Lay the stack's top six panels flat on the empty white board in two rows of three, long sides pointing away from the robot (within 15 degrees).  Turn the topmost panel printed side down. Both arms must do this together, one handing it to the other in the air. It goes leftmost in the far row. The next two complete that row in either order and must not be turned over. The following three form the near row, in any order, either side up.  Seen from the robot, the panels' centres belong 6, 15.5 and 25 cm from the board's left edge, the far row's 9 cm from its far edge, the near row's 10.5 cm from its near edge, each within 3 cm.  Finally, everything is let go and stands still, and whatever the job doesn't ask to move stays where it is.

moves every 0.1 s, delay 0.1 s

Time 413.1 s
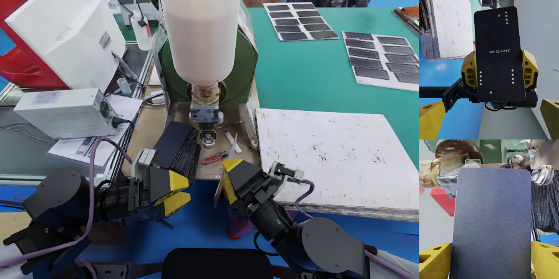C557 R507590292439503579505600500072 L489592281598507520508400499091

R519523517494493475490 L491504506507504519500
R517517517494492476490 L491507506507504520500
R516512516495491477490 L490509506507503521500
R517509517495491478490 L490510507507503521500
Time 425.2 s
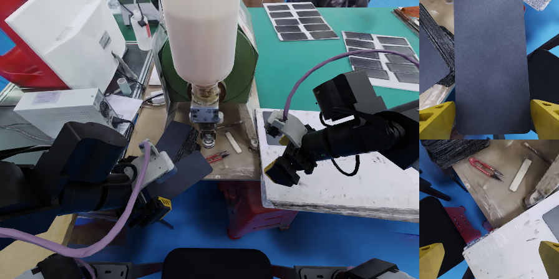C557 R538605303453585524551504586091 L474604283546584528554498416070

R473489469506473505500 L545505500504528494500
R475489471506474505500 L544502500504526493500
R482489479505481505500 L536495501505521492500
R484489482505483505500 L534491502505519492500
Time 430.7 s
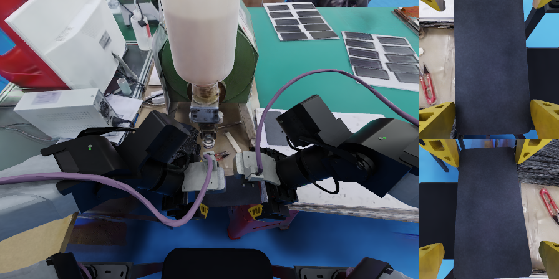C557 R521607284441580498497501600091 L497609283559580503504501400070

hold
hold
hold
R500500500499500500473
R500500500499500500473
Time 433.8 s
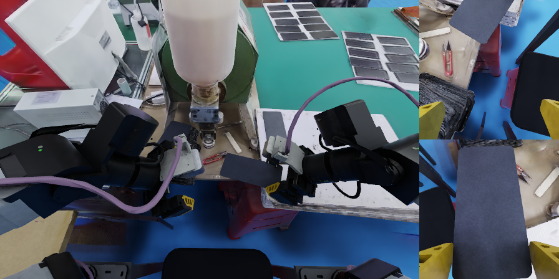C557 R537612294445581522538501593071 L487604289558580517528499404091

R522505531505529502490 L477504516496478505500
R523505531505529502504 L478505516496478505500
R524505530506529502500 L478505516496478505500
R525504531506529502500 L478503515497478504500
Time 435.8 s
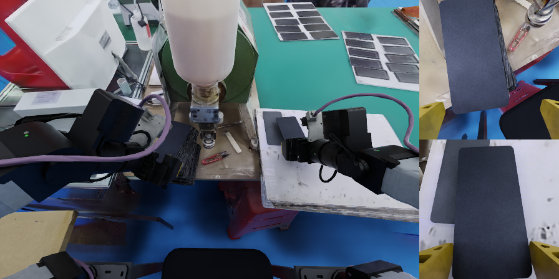C557 R566625324497577563600499506071 L469606305528586542588494453091

R515494515506511499490 L495501513500491503500
R515493516506511499504 L496500513501491503500
R513491516507509499500 L496499513501492503500
R511490515507507499500 L497497512502494503500
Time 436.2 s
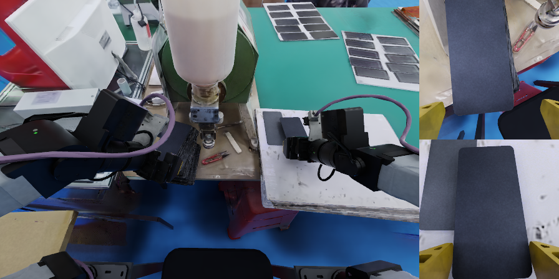C557 R568626325502578563600499499071 L468607306525587542590494458091

R509490512507506499490 L497495511502495502500
R507490511506505499490 L498495510502496502500
R507490511506504499504 L498495510502497502500
R506490511506503499500 L498495509502497502500
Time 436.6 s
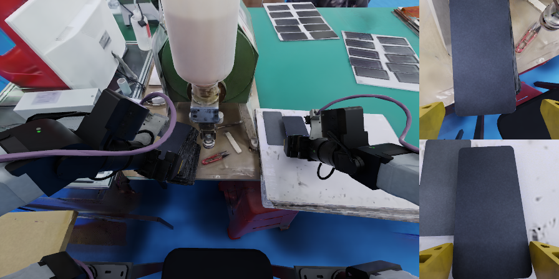C557 R569626326503577564600499496071 L468607307524587542591495460091

R505491509505503499500 L498497507502498502500
R504494506504502500490 L498499504
R502497503 L498500502
R501499501500500500504
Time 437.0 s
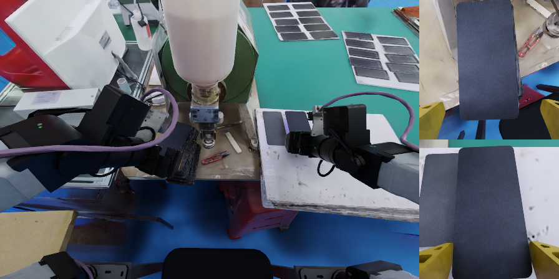C557 R570624329506574567600499493071 L468607309522587544592497461091

hold
hold
R500502498499500500490
R500502498
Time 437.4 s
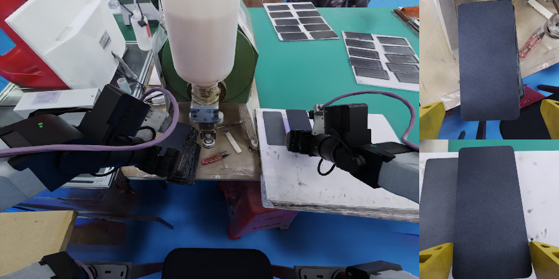C557 R570623329506573568600499493071 L468606309521587545592497462091

R500502498499500500504
R500502498
R500502498
R500502498499500500490
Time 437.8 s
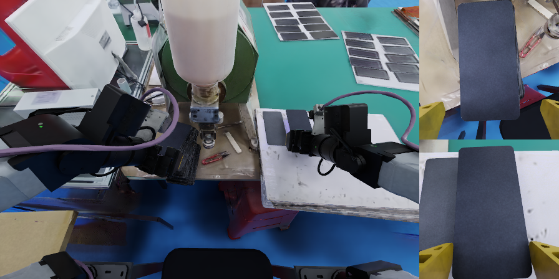C557 R570623329506573568600499493071 L468606309521587545592497462091

R500502498
R500502499499500500504
hold
hold
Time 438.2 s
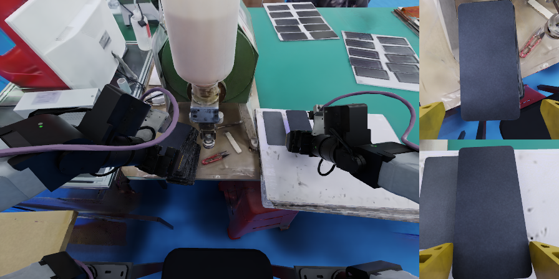C557 R570624329506574567600499493071 L468606309521587545592497462091

R500501500500500500490
hold
R500500500500500500504
R503502503 L500506501500499500500
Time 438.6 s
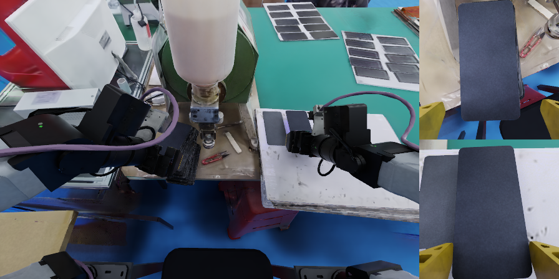C557 R570624329506574567600499493071 L468606309521587545592497462091

R507505506 L500513503500497500500
R512508510500500500490 L500516503
R512507514 L499519502
R506502514503497501504 L498517500
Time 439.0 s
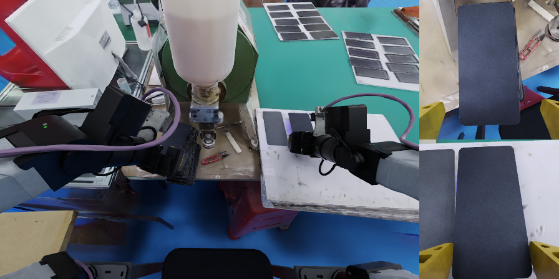C557 R574627329508576565599498490071 L468608310522587545593496462091

R503500514504496501500 L498513500
R501498515505495501500 L498511500
R502500514504496500490 L497511499
R501500512504496500490 L497511499
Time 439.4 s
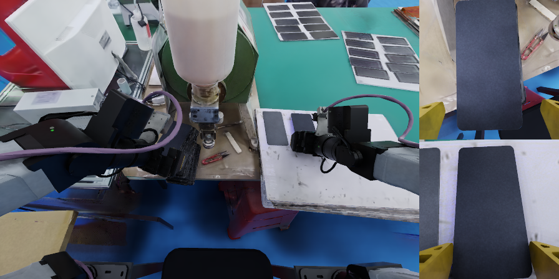C557 R577630332509576565599498489071 L469609310522586546593496463091

R499500510504496500504 L497511499
R498500509504496500500 L497511499
R498503507503496500500 L497512498
R497503505502497501490 L497510498
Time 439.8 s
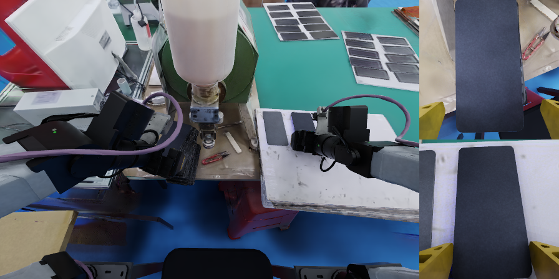C557 R578631334508575566599498490071 L468610310522586546593496463091

R497503503502497501490 L498507500
R497504502502497501504 L498506500
R497503501501497500500 L498506499
R497504499501497500500 L498505499
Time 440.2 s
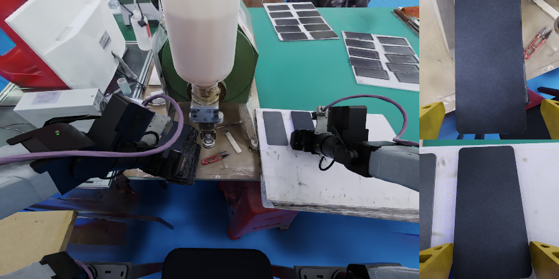C557 R578631335508574567599498490071 L468612310521586546593497463091

R497504499500497500490 L499503500
R497504499
R497503499500497500504
R497503499
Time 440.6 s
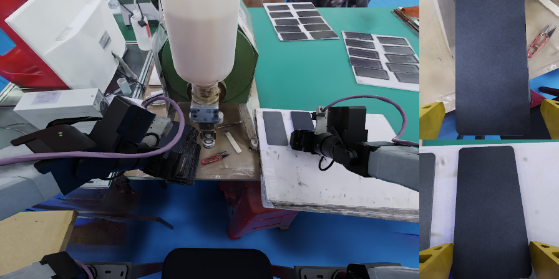C557 R578632335508574567599498490071 L468613310520587545593497464091

R497502499
R498502499500498500490
hold
R499500500500500500504
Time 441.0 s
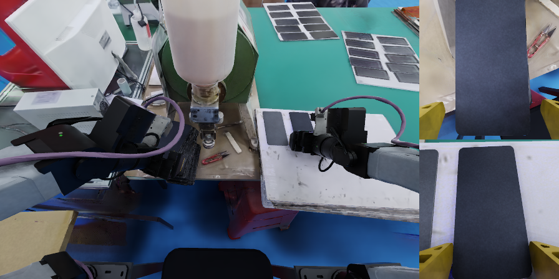C557 R577632335506574567600498492071 L468613310520587545593497464091

hold
hold
R500500500500500500520 L500500499500500500486
R500500500500500500520 L500500499500500500486
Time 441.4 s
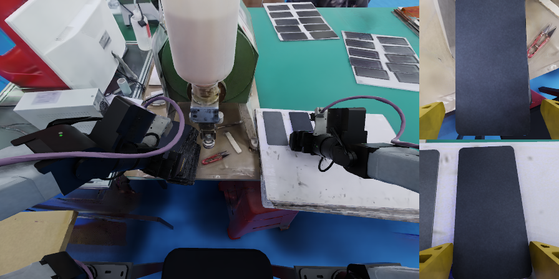C557 R577632335506574567600498493074 L468613310520587545593497464088

R500501499500500500514 L500500499500500500492
hold
hold
hold
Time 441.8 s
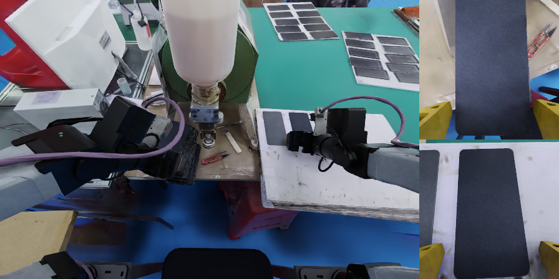C557 R577632335506574567600498493090 L468613310520587545593497464077

hold
L500499500500500500487
L500499500500500500487
L500499500500500500493
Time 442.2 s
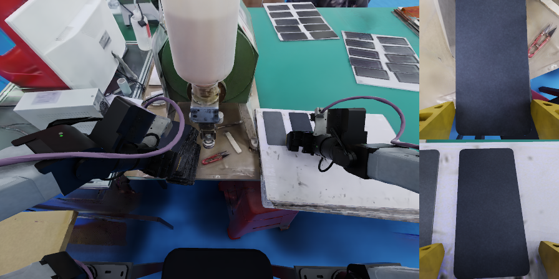C557 R577632335506574567600498493090 L468613310520587545593497464071

L500499500500500500494
L500499500500500500494
L500499500500500500494
L500499500500500500504
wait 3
R500494501501500500500 L500497500
R500489501503500501500 L500495500501500499500
R497481496503498500500 L500491500502500498500
R494474490502495500500 L500487499504500497500
R486472484502488500500 L497480494504502497500
R479476480500482499500 L495476489503503498500
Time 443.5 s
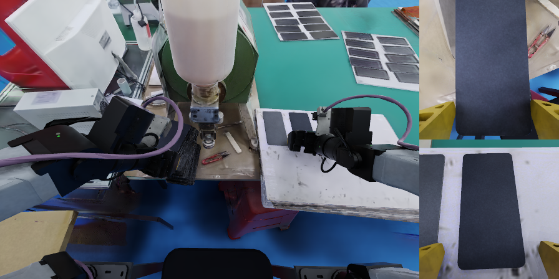C557 R577628333505572569600498494090 L467611309521586547593497464070

R473484476498478499500 L491479480502506499500
R469490474496475498500 L489483475501510499500
R466491473496473499500 L488486471501513499500
R466491472497472499500 L487492468500514500500
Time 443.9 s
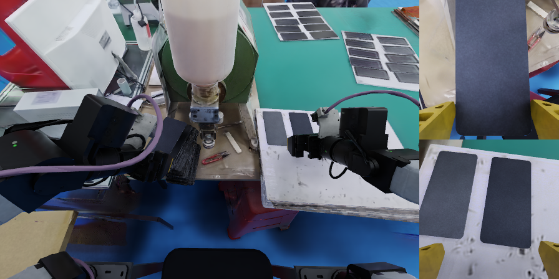C557 R571623327493572569599497513090 L464604305524583550592497461070

R466490472497471499500 L488498465498516501500
R465490471497471499500 L489500465498517501500
R464489471497471499500 L495501465498521501500
R464488472498471499500 L500502464499524501500
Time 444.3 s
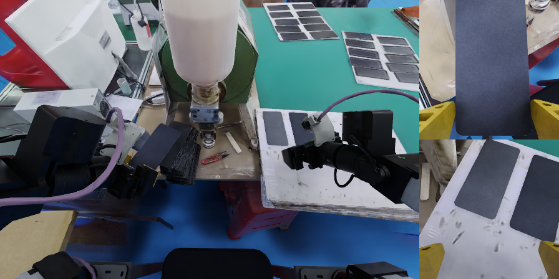C557 R562620319477575562592497538090 L460601296530583548587497450070

R465485473498471499500 L511504468499527500500
R466481475499471499500 L519506472500528500500
R466478476500471500500 L527508478500529499500
R466477475500471500500 L533508482501530499500
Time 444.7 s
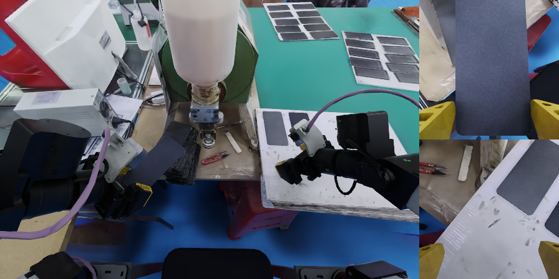C557 R554619311463578551579497561090 L461601288539583541574499433070

R466478473500472500500 L537507488501529498500
R467478472499472500500 L540506493502527497500
R468478472499472501500 L542504496503525496500
R469478472499472501500 L542501498504524495500
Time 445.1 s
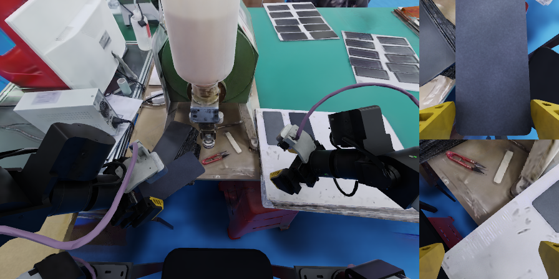C557 R545615304453579539560497580090 L470605284545584529555498417070

R469479471498472501500 L543500499504524494500
R468480470497472500500 L543498501504523493500
R469482470496473500500 L545495501505524493500
R471483470496474500500 L544491502505523492500
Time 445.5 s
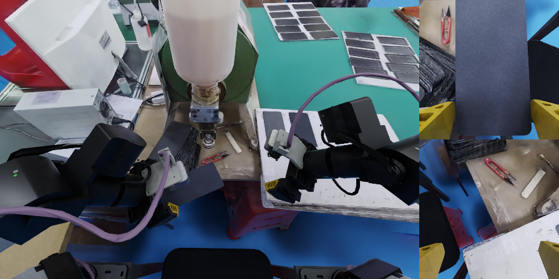C557 R536610297445580525537496593090 L479610283549585518538498407070

R480487476496481501500 L536487502505518492500
R483488479497483501500 L532488501505516492500
R485488481497485501500 L530489500504515492500
R483487482497485501500 L529491499503515493500
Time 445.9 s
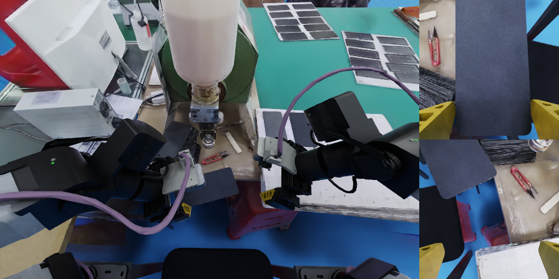C557 R531608291442581513519498598090 L487610283553584512524500403070

R484487483497487501500 L527491500503514493500
R488489486497490501500 L522490499502511494500
R490490487497491502500 L521489499502510493500
R491490488497492502500 L520490498502510494500
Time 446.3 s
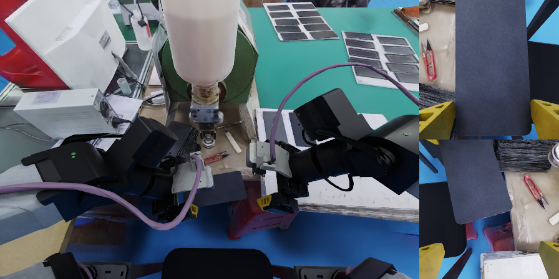C557 R527606288442581506508499600090 L491611284554584509516500401070

R490490488498491502500 L521491498502510494500
R489489488498491502500 L521492498501510494500
R489489488498492502500 L520491499501509494500
R491490490498494502500 L517490498501508494500
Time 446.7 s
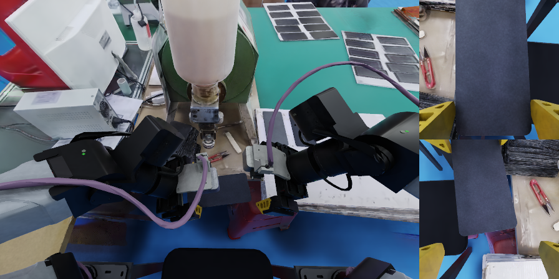C557 R526605287442582502502499600090 L493612284555583506511501401070

R494491492497495502500 L515490498501507494500
R495492494497496502500 L513490497501506494500
R496492495498497502500 L513490498501505494500
R496492494498498502500 L513490498501505494500
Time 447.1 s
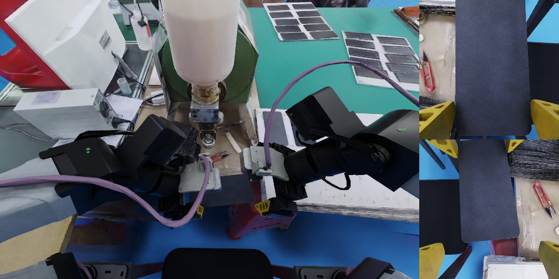C557 R525605286442582500499499600090 L494611284555583506509501400070

R496492494498498502500 L512490498501505494500
R496493495498498502500 L510492498500504495500
R497495496 L507494499500503497500
R499498497 L504498499
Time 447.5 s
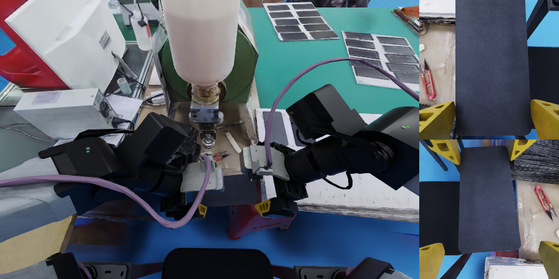C557 R524603285441581499498500600090 L497609283559581504505501400070

hold
hold
hold
hold
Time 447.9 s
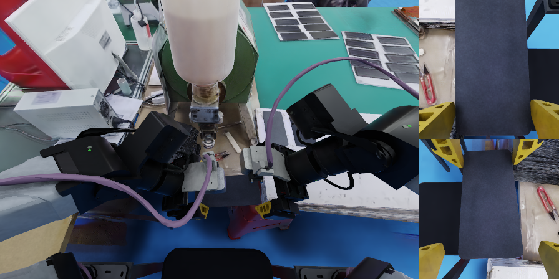C557 R524603284441581497497502600090 L498609283560580503504501400070

hold
R497504501
R495507500
R494510500
R495512501
R497514501
R498515501499503499500
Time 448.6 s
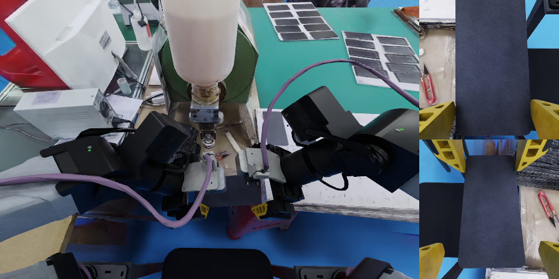C557 R522604284440580497495500600090 L498609283560580503504501400070

R498515501499503499500
R499513501499503499500
R500510501500503498500
R501508502500503498500
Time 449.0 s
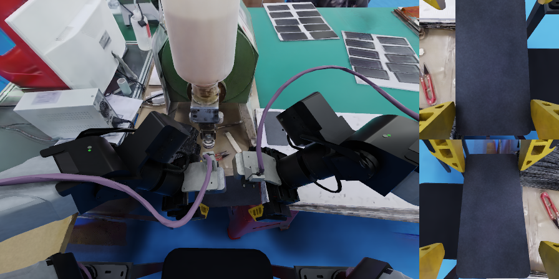C557 R520606283440580496495501600090 L498609283560580503504501400070

R502508501500503498500
R504508502499503498500
R504508502499503498500
R504507502500503498500
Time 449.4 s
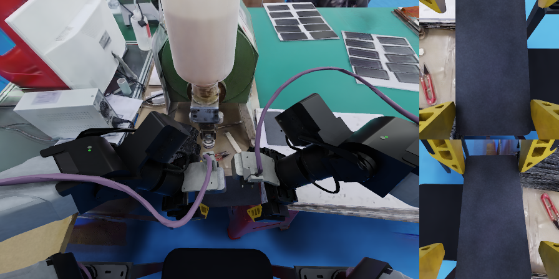C557 R520606283440580496495501600090 L498609283560580503504501400070

R503505502
R502502502
R501500502
R501498501
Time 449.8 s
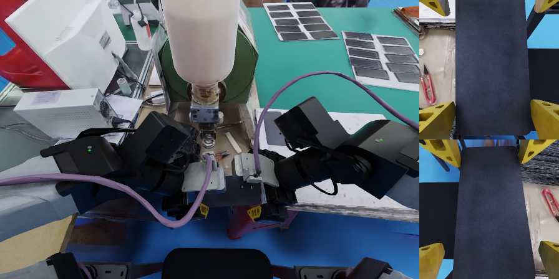C557 R521608283441581497497501600090 L498609283560580503504501400070

hold
hold
hold
hold
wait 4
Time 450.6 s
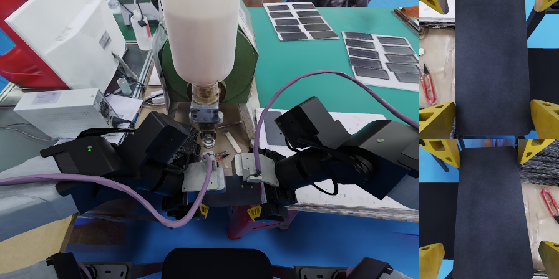C557 R521608284441581498498501600090 L497609283560580503504501400070

hold
hold
R500500500499499500474
R500500500499499500474
R499500500499499500485
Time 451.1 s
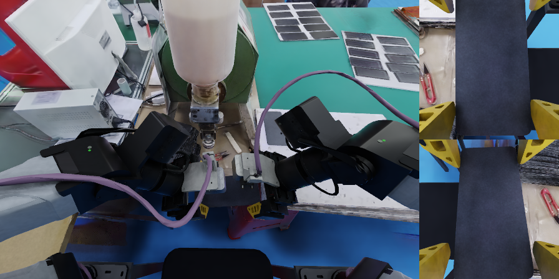C557 R521608284441581498498501600075 L497609283560580503504501400070

R499500499499499500493
R499500499499499500494
R499500500500499500494
R499500500500499500504
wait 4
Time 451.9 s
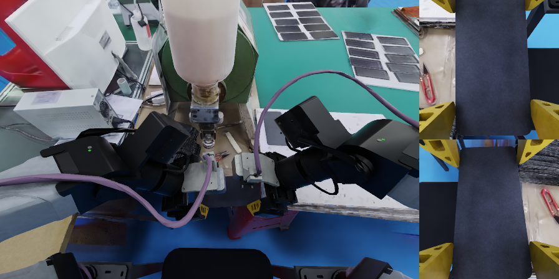C557 R521608284441581498497501600071 L497609283560580503504501400070

hold
L500500501500500500521
L500500501500500500521
L500500500500500500514
hold
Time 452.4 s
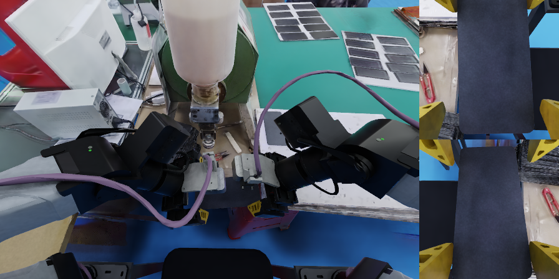C557 R521608283442581497496501600071 L497609283559580503504501400090

R499499501
R499499501
R505498501 L496497500
R512497501 L492496500
R523498505500505501500 L486494500500499500500
R530499507501508501500 L482491500500498499500
R533502509502512501500 L479490502500494499500
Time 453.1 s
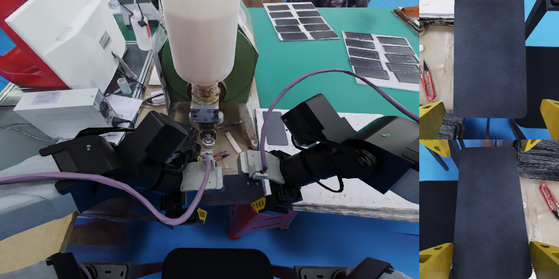C557 R525608285441581499500501600071 L496609284559581504505501400091

R533506508501514501500 L478492503499491500500
R532510510500516501500 L478497503497488501500
R530510513501518501500 L478500505496485502500
R529509516502519501500 L478502506496483502500
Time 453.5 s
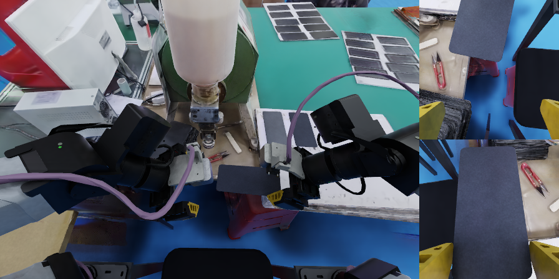C557 R535609289441580509516501599071 L491606286559580510514502401091

R528508518503521501500 L479501507497483502500
R529508520503522501500 L479501508497482502500
R530509521503523501500 L480500508497482502500
R532510522503524500500 L480501509497482502500
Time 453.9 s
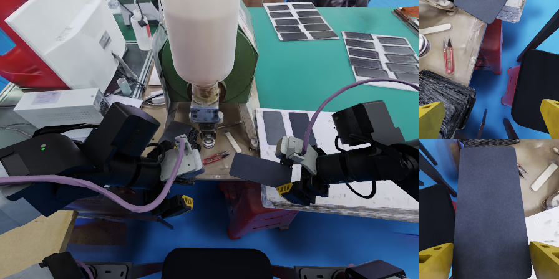C557 R543612294442579521535501594071 L486605289556581517529500404091

R533510523503524499500 L480501509497482502500
R533509523503524499500 L480502509497482502500
R534509524504525499500 L480502508497481501500
R534509524504525499500 L480502508497481501500
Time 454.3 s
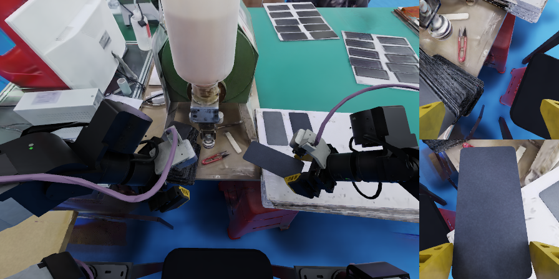C557 R552614300447578534555501583071 L482605293552582524544499410091

R535508524504526499500 L480501509497481501500
R535507525504526499500 L480501510497481502500
R536507525504526499500 L481501510497481502500
R536508525503526499500 L481500510498482501500
